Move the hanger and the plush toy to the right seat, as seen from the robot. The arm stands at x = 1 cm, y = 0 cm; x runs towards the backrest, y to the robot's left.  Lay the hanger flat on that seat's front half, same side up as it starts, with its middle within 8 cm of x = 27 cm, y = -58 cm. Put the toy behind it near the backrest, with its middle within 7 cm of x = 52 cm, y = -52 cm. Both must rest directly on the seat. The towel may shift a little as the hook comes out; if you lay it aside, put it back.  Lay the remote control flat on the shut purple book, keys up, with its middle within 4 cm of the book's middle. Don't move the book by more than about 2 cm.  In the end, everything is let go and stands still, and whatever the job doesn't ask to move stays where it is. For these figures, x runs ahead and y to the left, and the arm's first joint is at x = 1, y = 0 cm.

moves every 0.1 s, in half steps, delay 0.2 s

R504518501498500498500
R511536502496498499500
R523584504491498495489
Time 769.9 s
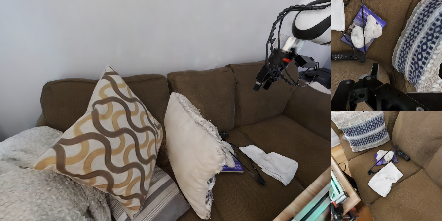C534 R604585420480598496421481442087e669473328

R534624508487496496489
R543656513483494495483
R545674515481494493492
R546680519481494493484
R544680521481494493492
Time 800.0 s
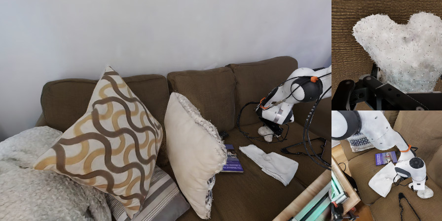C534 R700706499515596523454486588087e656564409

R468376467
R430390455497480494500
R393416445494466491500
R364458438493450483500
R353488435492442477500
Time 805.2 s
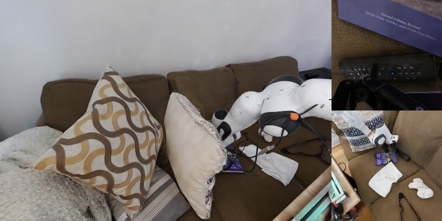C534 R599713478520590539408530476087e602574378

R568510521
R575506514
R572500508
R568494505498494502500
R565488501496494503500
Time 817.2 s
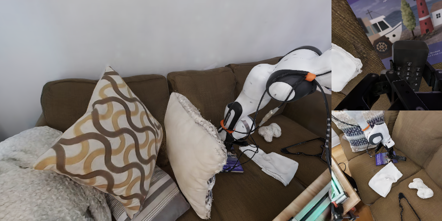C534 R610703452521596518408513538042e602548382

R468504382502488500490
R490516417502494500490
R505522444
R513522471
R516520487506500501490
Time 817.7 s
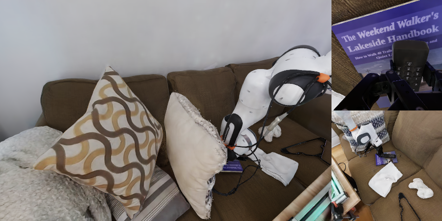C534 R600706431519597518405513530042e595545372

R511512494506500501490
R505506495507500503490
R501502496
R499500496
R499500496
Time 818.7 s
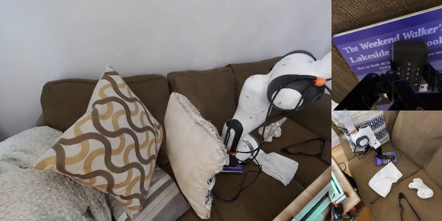C534 R602709430518596520405512530048e595548372

R503492495500500500509
R503494493
R503494493
R501494494
R501494494
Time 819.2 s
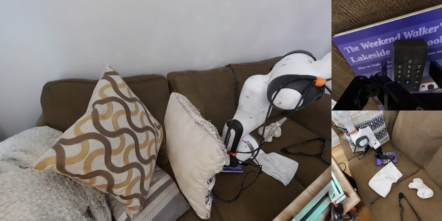C534 R602708430518596521405511531065e595548372

R499494496
R499492496
R498492498
R498494498
R500496498
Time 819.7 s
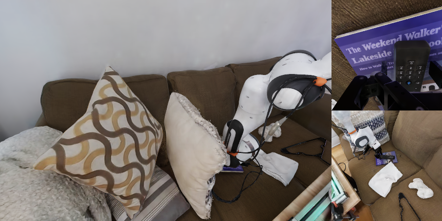C534 R602708429518596521406511531065e595548372

hold
hold
hold
hold
hold
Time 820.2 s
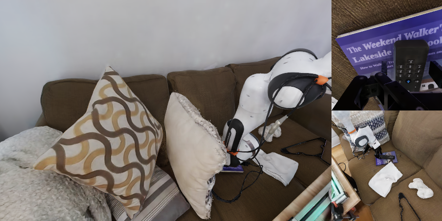C534 R602707429518596521406511531065e595545371

R500482500
R500460500
R500414500
R500372502
R502356500
R505358493
R506388487495498497500
R508420485495496497500
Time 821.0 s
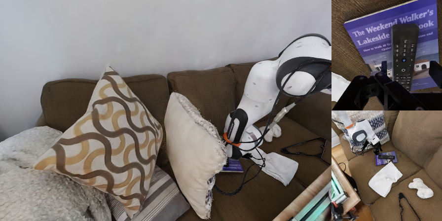C534 R601690431517596522406510532065e596533369

R510454488495496497500
R511478492497496496500
R510490498499496494500
R507496503499496496500
R503496506
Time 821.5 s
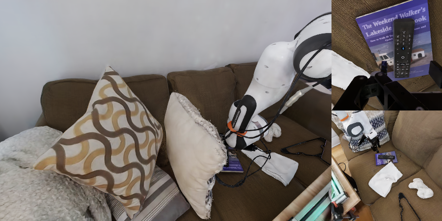C534 R602681428517596520406510532065e598522365

R501496506
R501496506
R501498504
hold
hold
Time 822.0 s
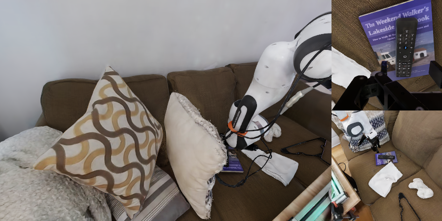C534 R603680429518596520406511531065e598522364

hold
hold
hold
hold
hold
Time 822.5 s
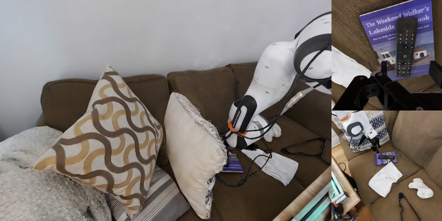C534 R602680429518596520405511530065e598522364

hold
hold
hold
hold
hold
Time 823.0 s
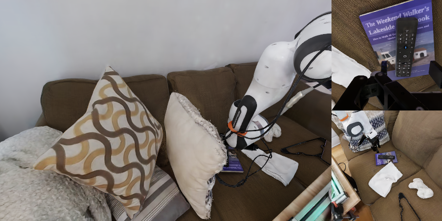C534 R602680429518596520405511530065e598522364

hold
hold
hold
hold
hold
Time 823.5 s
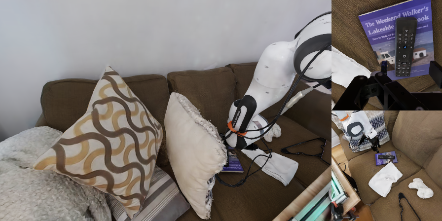C534 R602680429518596520405511530065e598522364

done
